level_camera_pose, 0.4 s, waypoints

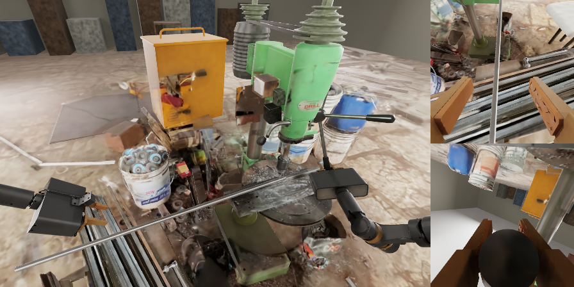R 409 485 572, 14 13 98, -95 28 10, 23. L -312 499 365, 68 68 28, 38 0 -93, 47. Base. Camera 622, 1 57 82, 100 -1 0
R602621393514513598405528510023 L422625341568568528538500407047 B500500500

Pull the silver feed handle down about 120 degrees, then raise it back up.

R609600373514509599426567504018 B500500501
